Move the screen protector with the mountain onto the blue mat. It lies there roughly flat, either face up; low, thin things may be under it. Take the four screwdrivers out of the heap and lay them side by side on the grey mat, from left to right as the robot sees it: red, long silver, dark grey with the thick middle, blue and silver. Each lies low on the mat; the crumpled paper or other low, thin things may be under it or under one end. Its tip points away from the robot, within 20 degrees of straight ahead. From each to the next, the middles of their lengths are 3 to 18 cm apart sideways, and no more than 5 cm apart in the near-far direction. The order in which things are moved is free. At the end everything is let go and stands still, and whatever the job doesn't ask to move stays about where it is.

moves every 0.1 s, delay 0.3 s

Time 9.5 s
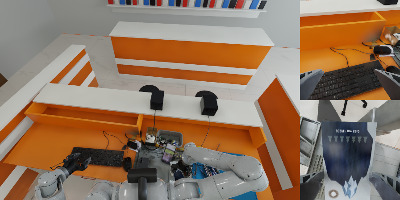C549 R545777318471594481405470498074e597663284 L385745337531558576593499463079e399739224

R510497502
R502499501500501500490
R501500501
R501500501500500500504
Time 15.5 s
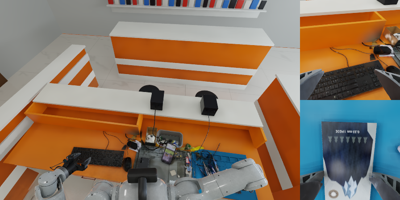C549 R647806309500600500401500513074e603677289 L385745337531558576593499463079e399739224

hold
hold
R500500500500500500514
R500500500500500500506
R500500500500500500505
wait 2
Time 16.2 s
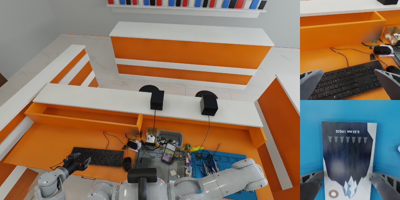C549 R647806309500600500401500513078e603677289 L385745337531558576593499463079e399739224

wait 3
R500493500
R500486500
R495481498
R490481497
R484483495498497500500
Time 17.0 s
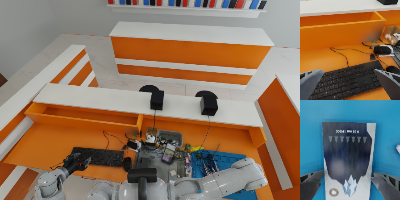C549 R647804309500600500401500513079e602675290 L385745337531558576593499463079e399739224

R480485494495493500500
R473483492493490501500
R469481492492489501500
R474484493493491500500
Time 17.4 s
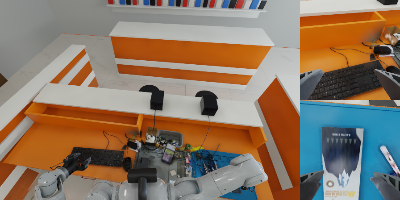C549 R641797307500600497400501508079e598667292 L385745337531558576593499463079e399739224

R479487495495493500500
R488493497497496500500
R496498499
hold
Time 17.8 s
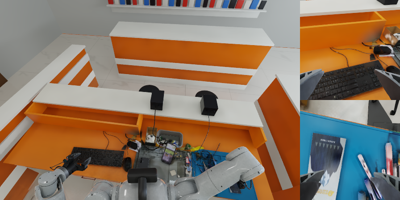C549 R631790304501599488400500495079e592660295 L385745337531558576593499463079e399739224

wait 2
R488507499498499500500e497501507
R462522495492495499500e491505526
R439533484486492499500e485511541
R443528478487493501500e487512536
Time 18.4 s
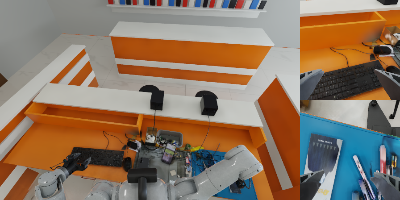C549 R629791305502599487400501493079e590659299 L385745337531558576593499463079e399739224

R470514483493496501500e493508518
R493503494
hold
hold
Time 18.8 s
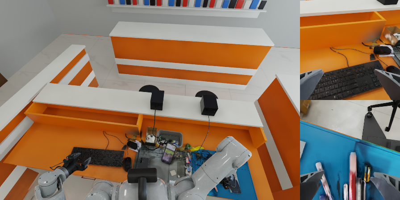C549 R611800299504596473401500485079e586661308 L385745337531558576593499463079e399739224

hold
hold
R499501499500500500460
R499502499500500500460
R500502499499500500460
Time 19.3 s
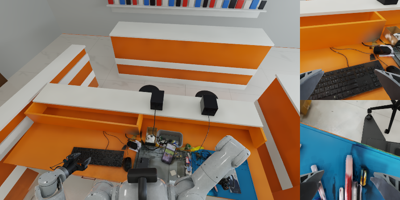C549 R611800299504596473401500485079e586662309 L385745337531558576593499463079e399739224

R500502499500500500476
R501502499500500500488
R501502498
R501502498
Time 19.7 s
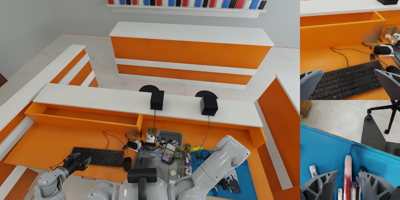C549 R610801299504596473401500485026e586662309 L385745337531558576593499463079e399739224

R501502499
R501503499
R501503500
R501504500
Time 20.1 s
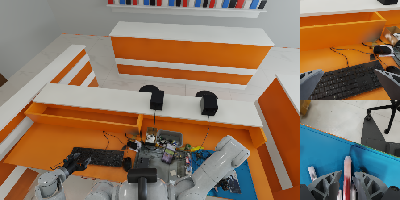C549 R610801299504596473401500485024e586663309 L385745337531558576593499463079e399739224

R501504500
R501504500
R502504500
R502503500
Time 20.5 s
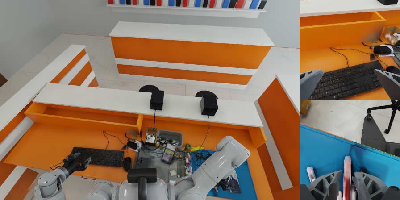C549 R610803299504596473401500485024e587664309 L385745337531558576593499463079e399739224

R501503500
R501504500
R501504499
R501503499
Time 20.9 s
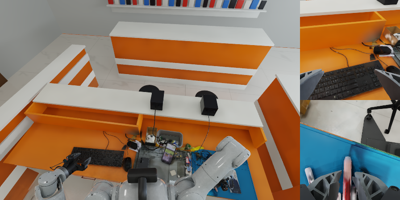C549 R610804299504596473401500485024e588665309 L385745337531558576593499463079e399739224

R501503500
R502503500
R502501500
R501500499
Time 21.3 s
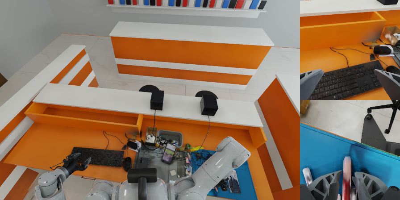C549 R610805299504596473401500485024e588666310 L385745337531558576593499463079e399739224

hold
hold
R501500500500500500477
R501500500500500500477
R501500500500500500490
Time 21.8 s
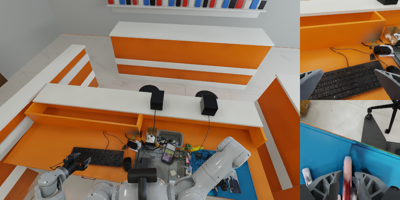C549 R610806299504596473401500485024e589666310 L385745337531558576593499463079e399739224

R501500500500500500490
R501500500500500500490
hold
hold
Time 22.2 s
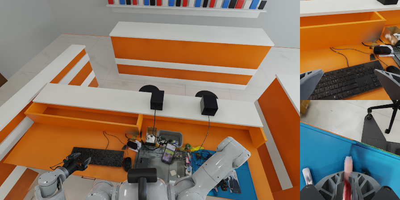C549 R610806299504596473401500485011e589666309 L385745337531558576593499463079e399739224

R500496500
R500492500
R499487501
R499484501
R495482502
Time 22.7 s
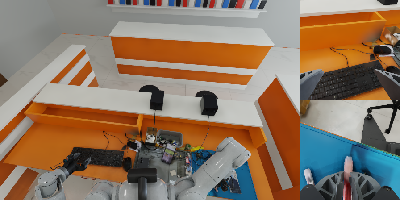C549 R611805298504596473401500485011e588665309 L385745337531558576593499463079e399739224

R490482503
R479481505499500498490
R471480506498500496490
R461476510498499494490
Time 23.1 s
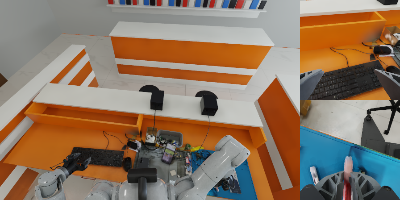C549 R609798299504596473401500485011e583659309 L385745337531558576593499463079e399739224

R456472510497498493490
R452471510496498493490
R453472511496498493490
R453472511497497493490
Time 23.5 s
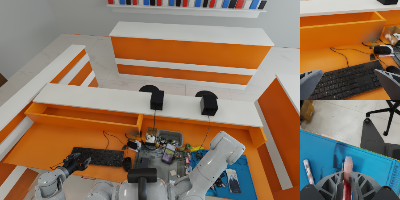C549 R595788301512594468401508485011e572650310 L385745337531558576593499463079e399739224

R454471510497497493490
R455471510496497493490
R456472511497497493490
R456472511497497492490
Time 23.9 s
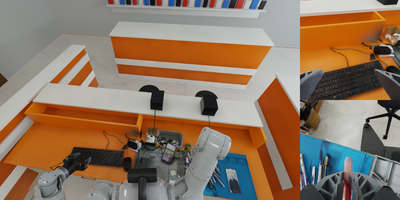C549 R577777305522590463403517485011e554641310 L385745337531558576593499463079e399739224

R457471510496497492490
R466477511498496493490
R474483510499497494490
R486491505499498497490
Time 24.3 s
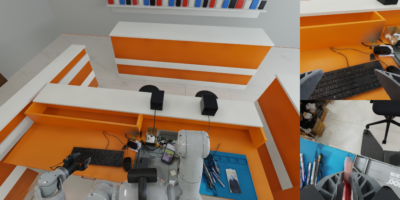C549 R561767308529586458404525484011e535637307 L385745337531558576593499463079e399739224

R496497504
hold
hold
hold
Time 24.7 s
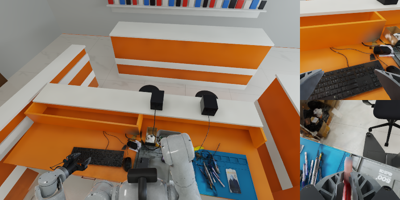C549 R552761310536583457407530480011e521636303 L385745337531558576593499463079e399739224

R496504502501500501490e498502502
R487516507503499503490e497506511
R473531512504499506490e496513523
R459544512504499508490e495520533
R448553510505500510490e494527539
R439557503505501512490e494533541
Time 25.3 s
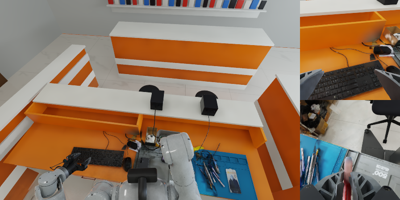C549 R546767314532586461405526481011e520639307 L385745337531558576593499463079e399739224

R434557496504503513490e494537540
R433553489503506512490e494540537
R438546484502508510490e494540532
R447536481501508508490e495536525
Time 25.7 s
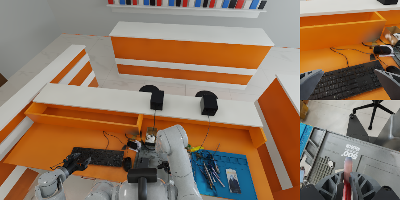C549 R522789319516594470402512486011e518650321 L385745337531558576593499463079e399739224

R460526482500506505490e496529518
R475516486499504503490e497519511
R489507492e498509505
R498502497
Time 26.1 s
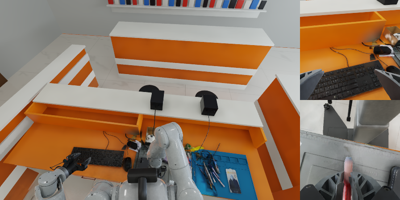C549 R501803314502596473400501498011e517662331 L385745337531558576593499463079e399739224

hold
hold
hold
hold
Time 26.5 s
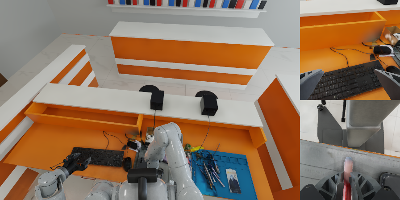C549 R498805313500596472400500499011e516665333 L385745337531558576593499463079e399739224

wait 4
R500501499500500500524
R500502499500500500524
R500494500500500500519e514498503
R500485501e520490501
R503480500
R509479501
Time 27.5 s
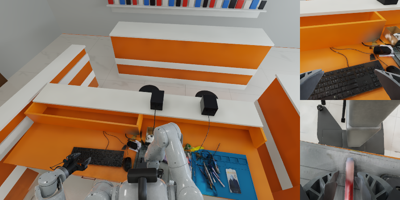C549 R499805313501596472400501499034e518664333 L385745337531558576593499463079e399739224

R519479504501499503500
R527479506501500505500
R537476506501501507500
R542473507501501508500
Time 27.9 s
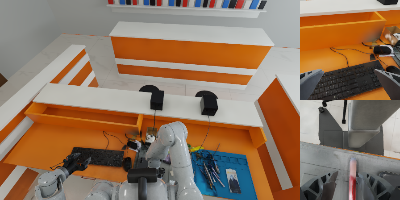C549 R502797313499596472400498498034e527658330 L385745337531558576593499463079e399739224

R545472507501502508500
R544472508502502509500
R543471507502502509500
R543471507502502509500
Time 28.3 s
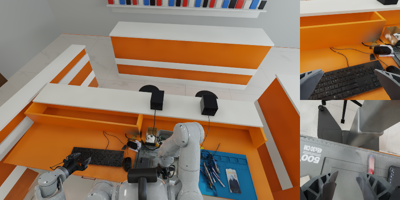C549 R518787315488596473401487497034e544649322 L385745337531558576593499463079e399739224

R543472509502502509500
R543472510502503509500
R535477510503503507500
R527482509503502506500
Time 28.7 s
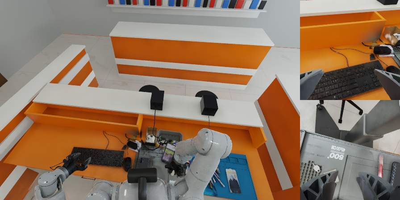C549 R533777316477594474403476497034e561642308 L385745337531558576593499463079e399739224

R514490506501501503500
R505496504
hold
hold
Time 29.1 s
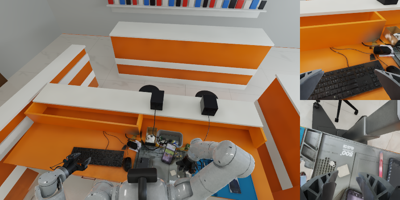C549 R547769319468592476406467498034e573641294 L385745337531558576593499463079e399739224

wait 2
R511508505502500498500e503503503
R542528514505500493500e511513515
R581552517508500487500e520526528
R610566504507499482500e525536533
R619565483503496481500e525541531
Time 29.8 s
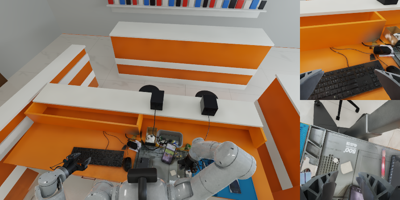C549 R554773322472594480404471496034e576644296 L385745337531558576593499463079e399739224

R606553468500494483500e522539524
R571533469498496489500e514527514
R530514482498499495500e506513506
R507504495
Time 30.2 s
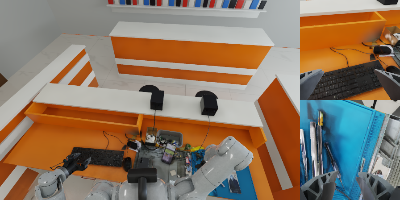C549 R598797320498599488401496487034e583655305 L385745337531558576593499463079e399739224

hold
hold
hold
R500502500500500500482
